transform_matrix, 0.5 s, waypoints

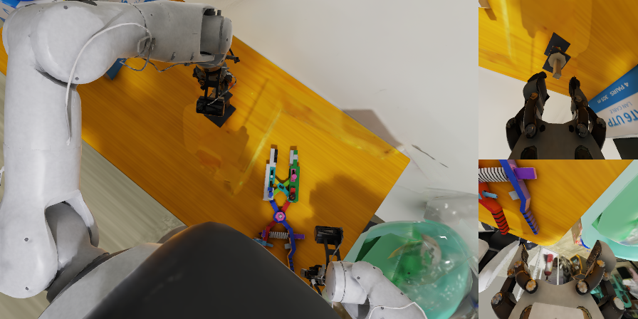R 263 -212 99, 0 0 -100, 57 -82 0, 117. L 469 343 199, 0 1 -100, -52 85 1, 41. Camera 182 20 1039, 19 16 -97, 63 -78 0
right matrix: 0.825 0.565 -0.003 0.263 0.565 -0.825 -0.003 -0.212 -0.004 0.000 -1.000 0.099; gripper: 0.117
left matrix: -0.855 -0.519 -0.004 0.469 -0.519 0.855 0.010 0.343 -0.001 0.011 -1.000 0.199; gripper: 0.041

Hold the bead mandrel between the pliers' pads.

right matrix: 0.824 0.567 -0.003 0.263 0.567 -0.824 -0.003 -0.212 -0.004 0.001 -1.000 0.099; gripper: 0.119
left matrix: -0.064 -0.998 0.001 0.470 -0.998 0.064 0.002 0.341 -0.002 -0.001 -1.000 0.200; gripper: 0.040
